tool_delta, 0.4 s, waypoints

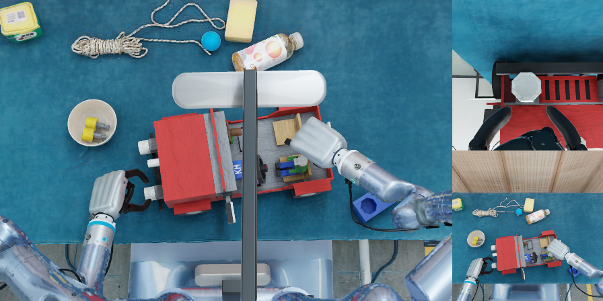R 180 1214 297, -20 94 -28, -80 0 60, 41, tips -33 96 116, -52 127 136, -53 87 95, -55 85 65, -70 83 53. L -180 1258 222, 86 50 14, -16 -1 99, 37, tips 22 98 119, 45 124 139, 38 76 82, 48 75 63, 62 70 51. Camera 1346, 0 97 25, 100 0 0

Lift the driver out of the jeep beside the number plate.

R507500520500500501507t500500500i500499500 L500500500500500500506t500500499r500500500l500500500
